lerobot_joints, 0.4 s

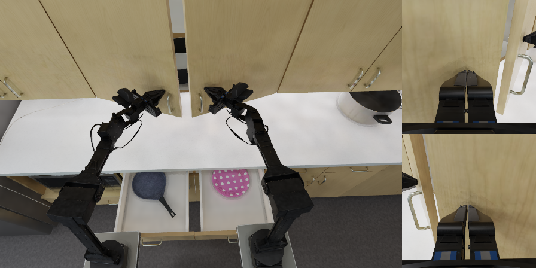R joints 5 9 1 -78 -40 74, 558 -108 506, 72 69 -2, 69 -72 0, 0. L joints -9 12 -2 76 -38 -72, 564 72 498, 69 -72 -2, -72 -70 1, 0. Camera -86 -48 1179, 54 -3 -84, -7 -100 -1
{"right_j1.pos": 5.4, "right_j2.pos": 8.6, "right_j3.pos": 1.5, "right_j4.pos": -78.3, "right_j5.pos": -40.4, "right_j6.pos": 73.7, "right_grip.pos": 0, "left_j1.pos": -9.2, "left_j2.pos": 12.4, "left_j3.pos": -2.1, "left_j4.pos": 76.0, "left_j5.pos": -38.2, "left_j6.pos": -71.6, "left_grip.pos": 0}

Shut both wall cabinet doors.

{"right_j1.pos": 7.7, "right_j2.pos": 18.2, "right_j3.pos": -10.3, "right_j4.pos": -79.2, "right_j5.pos": -35.3, "right_j6.pos": 75.6, "right_grip.pos": 0, "left_j1.pos": -11.4, "left_j2.pos": 22.3, "left_j3.pos": -15.6, "left_j4.pos": 77.4, "left_j5.pos": -32.7, "left_j6.pos": -74.5, "left_grip.pos": 0}
